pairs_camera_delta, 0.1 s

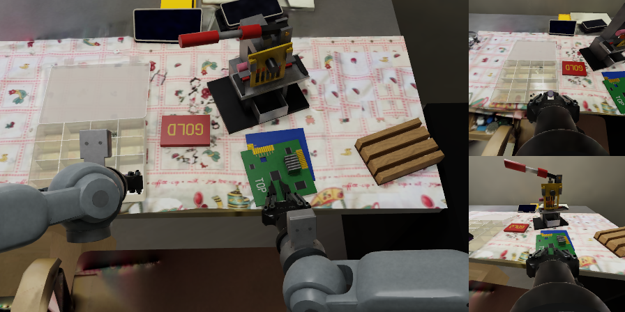R 86 57 945, -11 -49 86, 99 -9 7, 16. L -211 45 913, -3 -3 100, 100 -7 3, 19. Camera 876, 0 -47 -88

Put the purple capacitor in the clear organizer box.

R: position x=+5 y=+10 z=+7 rotation rx=-1.5 ry=+0.9 rz=-0.1 grip=-1 | L: position x=+0 y=+5 z=+5 rotation rx=-0.3 ry=-0.1 rz=+0.1 grip=-19
